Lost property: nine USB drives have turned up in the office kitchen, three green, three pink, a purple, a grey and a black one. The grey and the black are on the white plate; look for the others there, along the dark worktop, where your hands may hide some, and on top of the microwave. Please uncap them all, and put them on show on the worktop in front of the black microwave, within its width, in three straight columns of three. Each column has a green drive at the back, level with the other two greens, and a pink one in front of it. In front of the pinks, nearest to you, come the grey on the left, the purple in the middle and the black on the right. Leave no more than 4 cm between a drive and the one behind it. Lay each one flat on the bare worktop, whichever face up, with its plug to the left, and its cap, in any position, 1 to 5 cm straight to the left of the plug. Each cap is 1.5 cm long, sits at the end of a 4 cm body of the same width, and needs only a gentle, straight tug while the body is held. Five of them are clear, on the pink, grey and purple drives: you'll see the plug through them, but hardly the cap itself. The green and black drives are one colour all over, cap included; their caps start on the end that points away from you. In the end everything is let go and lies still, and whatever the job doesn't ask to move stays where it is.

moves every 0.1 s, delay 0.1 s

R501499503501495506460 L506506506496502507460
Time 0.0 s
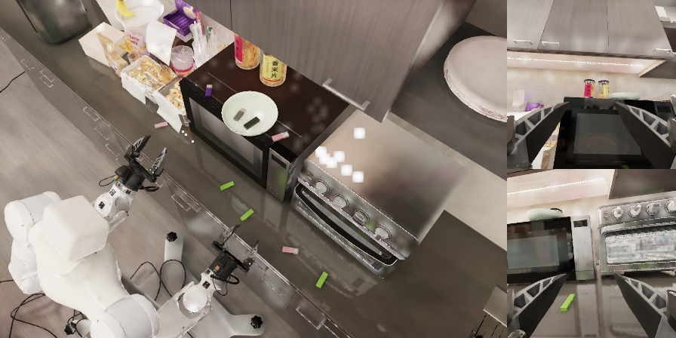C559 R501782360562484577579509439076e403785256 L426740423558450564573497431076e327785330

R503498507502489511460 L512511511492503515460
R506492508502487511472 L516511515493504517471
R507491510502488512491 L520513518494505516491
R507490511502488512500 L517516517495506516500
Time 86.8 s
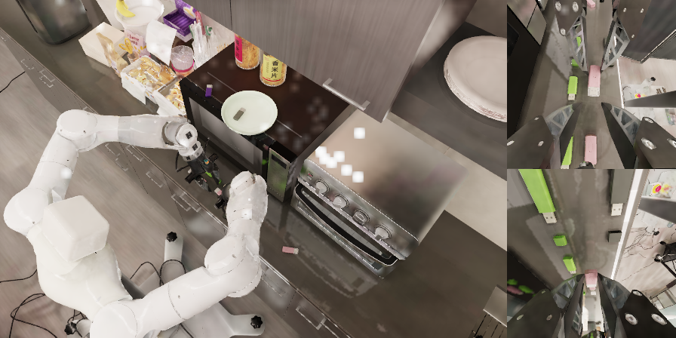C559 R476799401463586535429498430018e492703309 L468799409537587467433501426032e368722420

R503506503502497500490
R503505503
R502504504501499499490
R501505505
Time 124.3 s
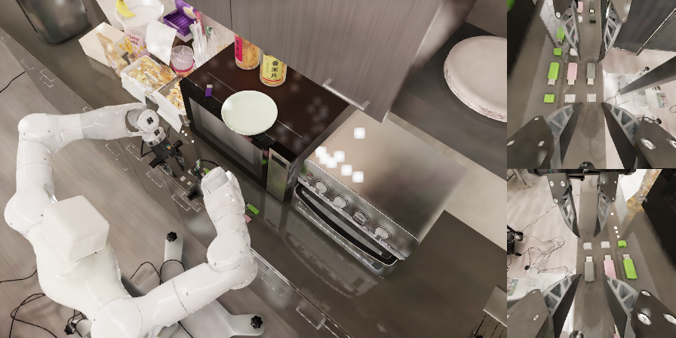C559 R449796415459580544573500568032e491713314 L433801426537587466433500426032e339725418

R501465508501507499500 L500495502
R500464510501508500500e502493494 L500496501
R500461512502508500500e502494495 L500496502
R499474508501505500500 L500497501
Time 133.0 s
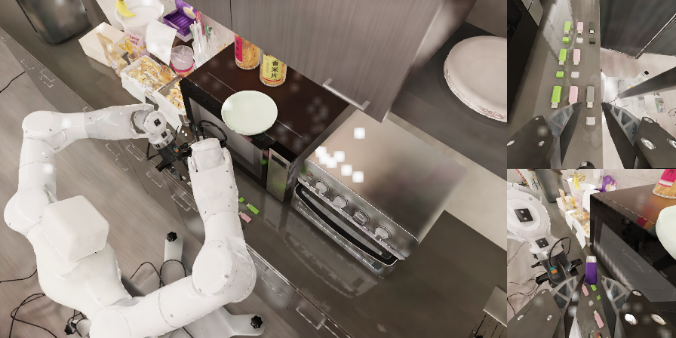C559 R461745421476569569594499534018e489688299 L443793417537587467433500426032e344723419

R505532480499493501490 L509502491
R506532482499493501490e513520489 L509502491
R506532482499493501490e512521491 L509502491
R506532483499493501490 L509502491
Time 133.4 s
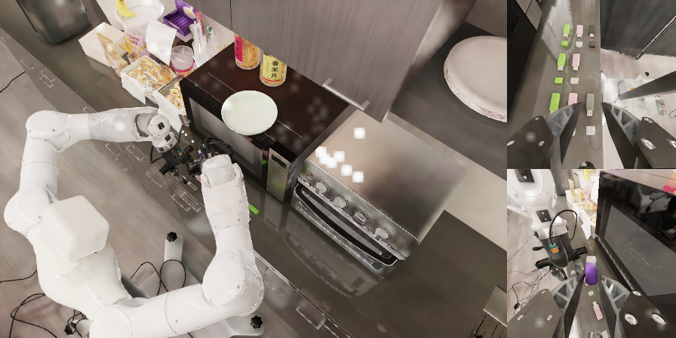C559 R463757414468569566590500544018e494694294 L447794414537587467433500426032e346723420

R506532483499493501490 L509503491
R506533484500493501490 L509503492
R507534483500493501490 L509503491
R507534483499493501490 L509502492
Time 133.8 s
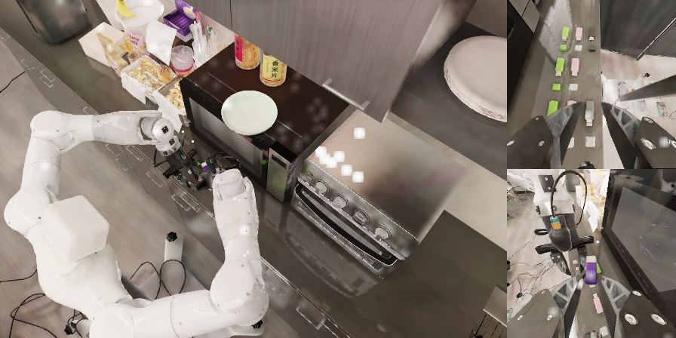C559 R465769408461568562584500554018e497700291 L450795411537587467433500426032e349724420

R508533484499494501490 L509503491
R508532484500494501490e507522493 L509503491e507508500
R508533483500494501490e507524493 L509503491e507508500
R507531484501494502490 L509503492
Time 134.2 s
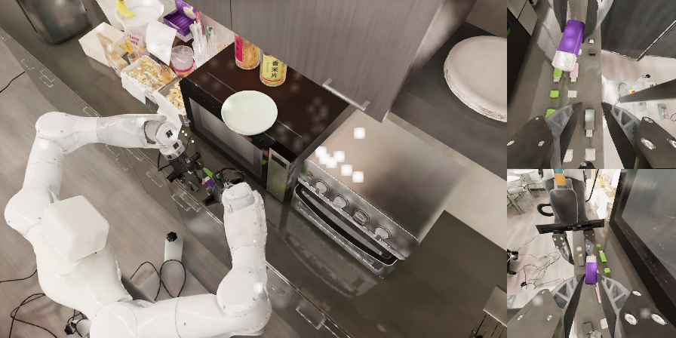C559 R468781401454567558579500562018e499707289 L454796407537587467433500426032e352726420

R507531484501493502490 L509503492
R508534483500493502490 L508504492
R507533485500494501490 L508503492
R505522490 L506502495
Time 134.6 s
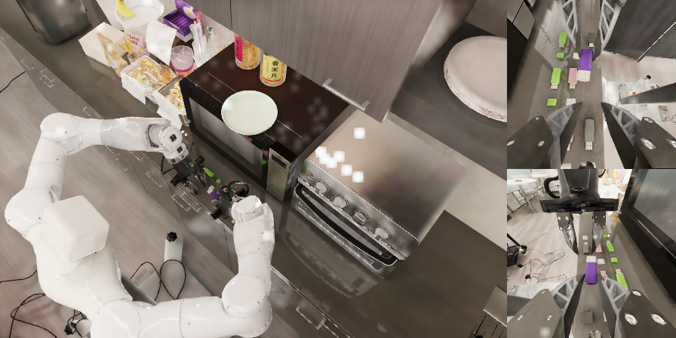C559 R470793395447564555572500569018e500714289 L457798404537587467433500426032e355727420

R502518493500497501490 L505502496
R500518494501496501490 L505502496
R501521493500497501490 L504502496
R500516494 L504502497
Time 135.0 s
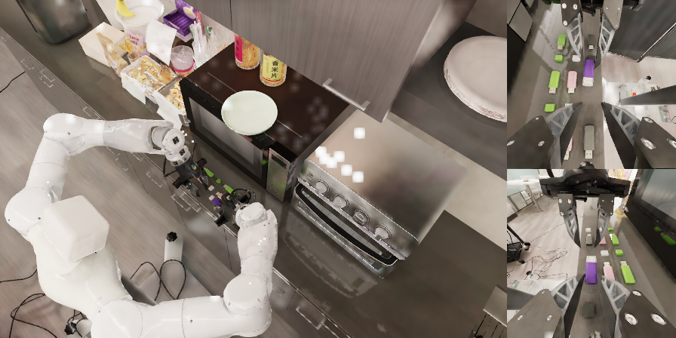C559 R470799393444563554569500572018e500717290 L458798403537587467433500426032e356728420

R501511496499498500490 L503502498
R499508499 L503501497
R497508501e500508501 L503501497
R496509501e500509501 L503502497
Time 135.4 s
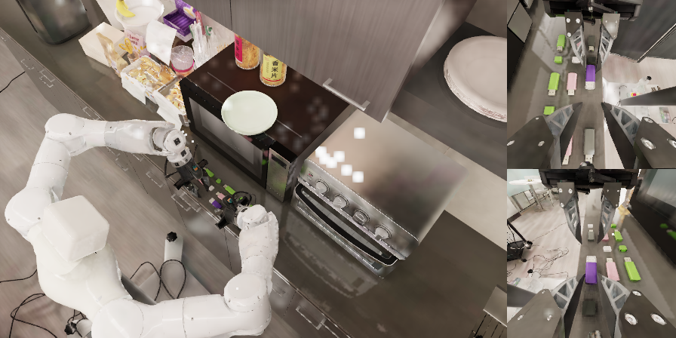C559 R470802393443563552567500574018e500719291 L459799402537587467433500426032e357728420

R497508502 L503502497
R497507502 L504501497
R497506502 L503501497
R498504501 L502501498
